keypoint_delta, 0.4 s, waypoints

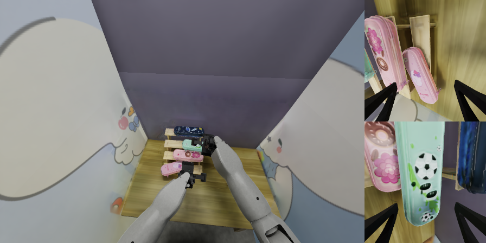R 147 693 485, -5 85 52, 17 -51 85, 88. L 23 750 323, 6 87 49, -12 49 -86, 89. Base. Camera 932, -1 69 72, 100 1 0

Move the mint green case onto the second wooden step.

R504538512497503492499501501 L500499500499502496500498504 B500500500
